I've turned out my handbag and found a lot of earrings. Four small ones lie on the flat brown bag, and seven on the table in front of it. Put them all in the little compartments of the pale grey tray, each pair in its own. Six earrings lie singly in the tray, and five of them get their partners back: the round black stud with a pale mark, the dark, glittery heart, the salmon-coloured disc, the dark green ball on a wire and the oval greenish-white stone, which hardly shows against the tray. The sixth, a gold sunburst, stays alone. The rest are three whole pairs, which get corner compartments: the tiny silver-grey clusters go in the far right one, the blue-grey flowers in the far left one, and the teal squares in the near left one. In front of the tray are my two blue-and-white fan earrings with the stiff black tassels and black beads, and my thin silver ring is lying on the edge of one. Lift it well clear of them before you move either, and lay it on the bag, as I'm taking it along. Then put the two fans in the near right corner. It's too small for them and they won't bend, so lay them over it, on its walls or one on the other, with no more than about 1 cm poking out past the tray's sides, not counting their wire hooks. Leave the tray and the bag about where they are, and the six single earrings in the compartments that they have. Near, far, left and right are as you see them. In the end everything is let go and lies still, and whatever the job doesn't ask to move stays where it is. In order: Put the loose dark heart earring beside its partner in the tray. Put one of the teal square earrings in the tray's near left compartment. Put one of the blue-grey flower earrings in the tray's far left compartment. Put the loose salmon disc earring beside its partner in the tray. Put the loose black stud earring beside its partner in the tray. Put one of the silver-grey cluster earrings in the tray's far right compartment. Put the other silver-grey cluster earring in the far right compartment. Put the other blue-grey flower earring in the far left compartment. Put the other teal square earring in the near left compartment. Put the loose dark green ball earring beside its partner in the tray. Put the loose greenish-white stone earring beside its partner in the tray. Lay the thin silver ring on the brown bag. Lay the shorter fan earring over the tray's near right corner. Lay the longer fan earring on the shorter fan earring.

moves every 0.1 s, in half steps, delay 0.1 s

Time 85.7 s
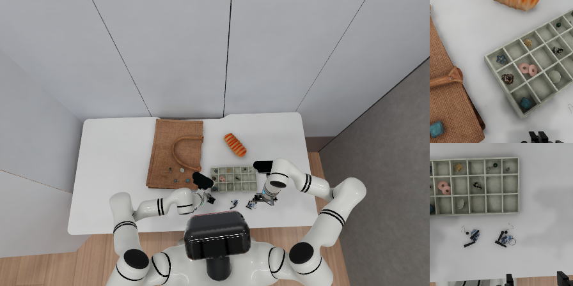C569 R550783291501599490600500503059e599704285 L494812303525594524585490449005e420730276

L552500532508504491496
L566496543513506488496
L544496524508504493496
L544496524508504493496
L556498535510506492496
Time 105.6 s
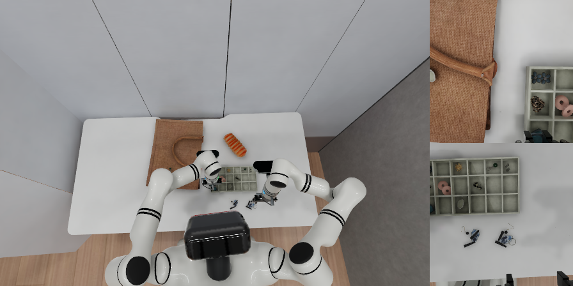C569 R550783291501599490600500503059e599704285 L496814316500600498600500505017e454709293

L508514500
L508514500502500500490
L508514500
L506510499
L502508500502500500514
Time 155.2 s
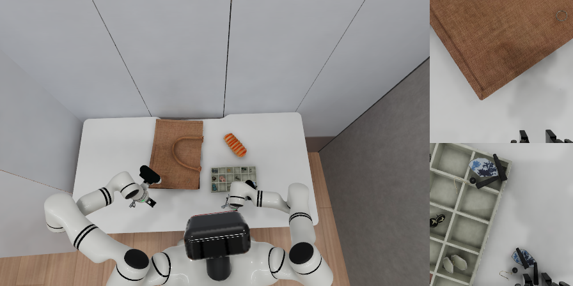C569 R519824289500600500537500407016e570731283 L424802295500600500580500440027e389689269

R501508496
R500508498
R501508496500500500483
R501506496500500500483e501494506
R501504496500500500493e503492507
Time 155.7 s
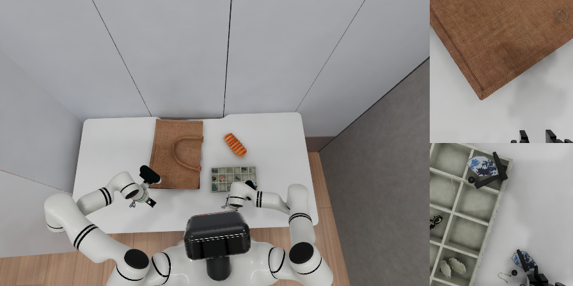C569 R519826290501600501537500407006e570732282 L424802295500600500580500440027e389689269

R500502498500500502495
R501502496500500502495
R501502496498500500495
R503502497
R503502497
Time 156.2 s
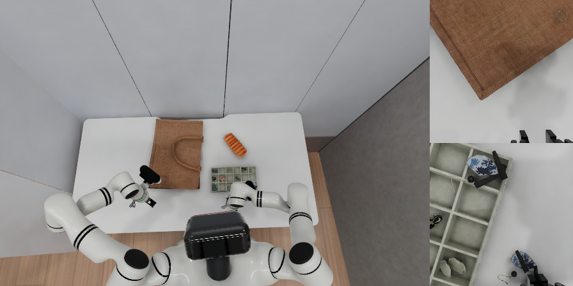C569 R519826290500600500537500407005e570731284 L424802295500600500580500440027e389689269

R501502496
R501502496
R503502497
R503502497
R501502496
R501502496
R503502497
R503502497
R501502496
R503470497500496500495
R504436499500494500495
R529424527502486500495
R555430549502480500495
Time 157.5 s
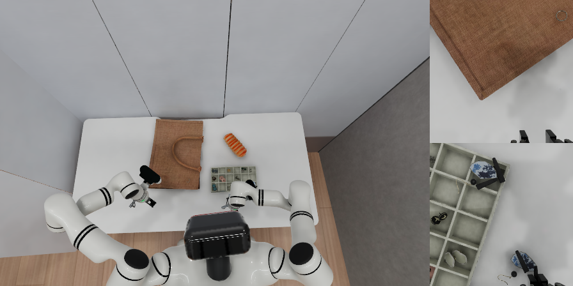C569 R520817290499600499543500409005e573727286 L424802295500600500580500440027e389689269

R569460558502484498495
R566486555502488498495
R563498548500490498495
R540498531
R539502529500498500495
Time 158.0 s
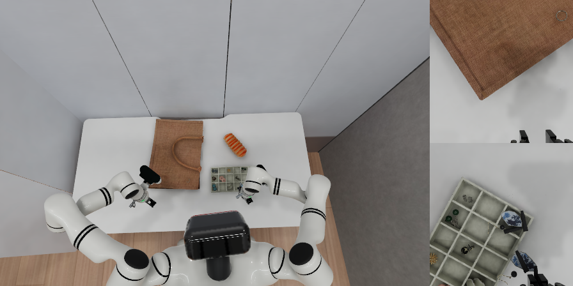C569 R533811301501600501553500415005e583719288 L424802295500600500580500440027e389689269

R539506529500492502495
R546508534500494498495
R535504526
R528502520500498500495
R520510512
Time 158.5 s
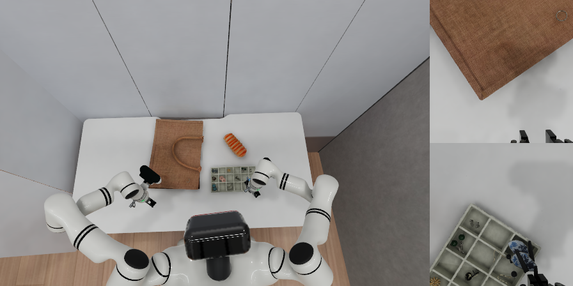C569 R542813308500600500559500419005e587716287 L424802295500600500580500440027e389689269

R513516507500498500495
R507516504
R506514501
R506514501500498500495
R506516501
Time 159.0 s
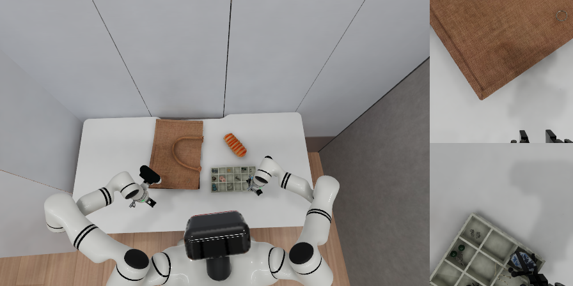C569 R544816310500600501560500420005e588717287 L424802295500600500580500440027e389689269

R506514501
R504508499498498500514
R502502498498498500507
hold
hold
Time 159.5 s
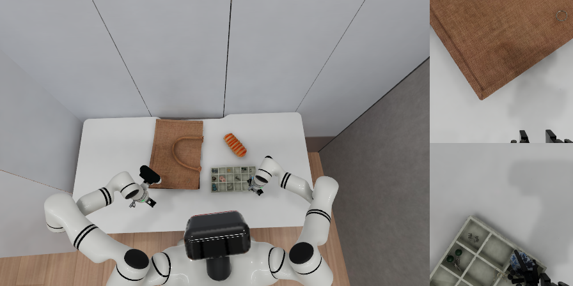C569 R545818311501600500561500421012e588717287 L424802295500600500580500440027e389689269

hold
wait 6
R495462497
R490422492
R482402490
R479400485
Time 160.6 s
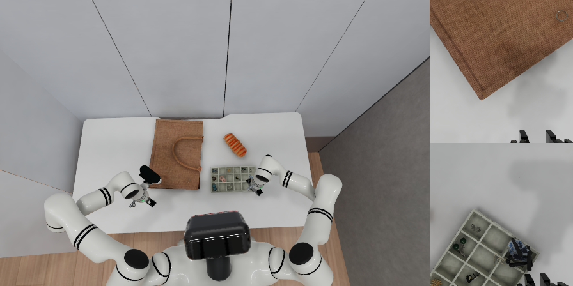C569 R542805308500600499560499420012e589713288 L424802295500600500580500440027e389689269

R485440493
R500482502
R506500501
hold
hold
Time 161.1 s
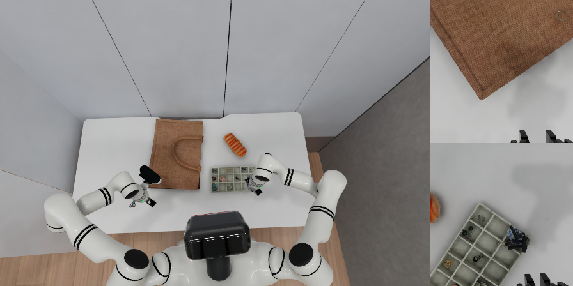C569 R540798307500600500561500421012e589708290 L424802295500600500580500440027e389689269

hold
hold
hold
hold
hold
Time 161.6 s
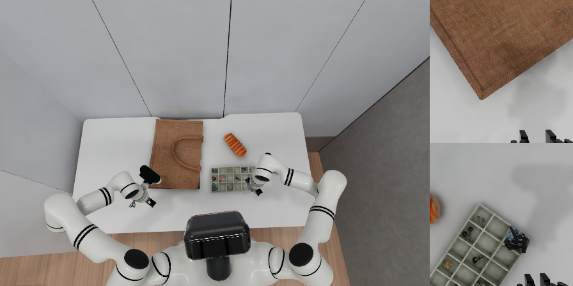C569 R540798307500600500561500421012e589708290 L424802295500600500580500440027e389689269

hold
hold
hold
hold
hold
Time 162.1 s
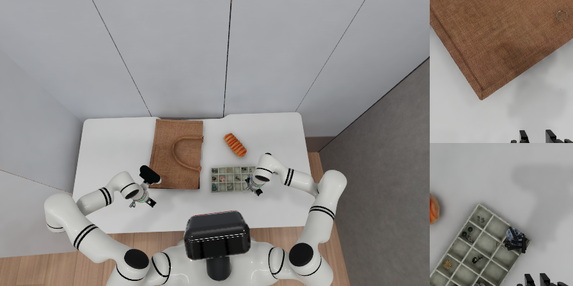C569 R541798307501600500561500421012e589708290 L424802295500600500580500440027e389689269

done
